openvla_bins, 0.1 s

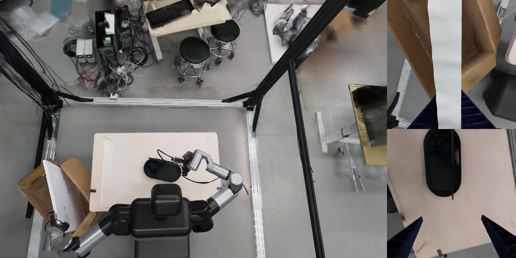R -68 252 1902, -36 23 90, 20 -93 31, 103. L -888 650 1836, -24 2 97, 93 -29 24, 20. Camera 2152, 12 -29 -95

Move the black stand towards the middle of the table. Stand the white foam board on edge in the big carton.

128 128 128 128 128 128 255 128 128 128 128 128 128 1
